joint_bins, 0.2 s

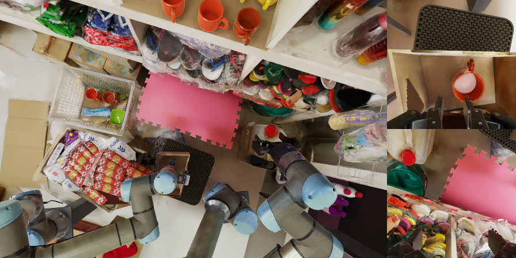R joints 45 -127 111 -95 -70 -41, 373 -531 427, 48 2 -88, -1 100 2, 88. L joints 9 -63 84 -111 -90 -153, 242 -152 150, 0 0 -100, -96 29 0, 30. Camera 373 -228 1202, 6 -5 -100, -8 -100 4

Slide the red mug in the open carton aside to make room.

128 128 128 128 128 128 255 129 134 138 113 128 116 85
